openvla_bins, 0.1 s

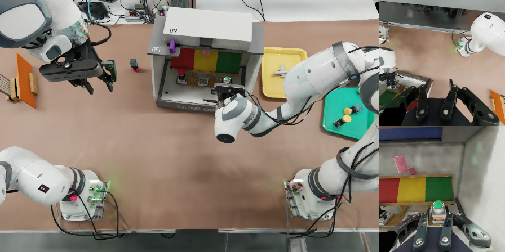R 179 -213 1009, 12 -74 66, 99 11 -6, 37. L -267 -112 631, 3 51 86, -99 14 -4, 52. Camera 1042, -1 -35 -94

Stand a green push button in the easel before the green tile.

128 128 128 128 128 128 1 128 128 128 128 128 128 157
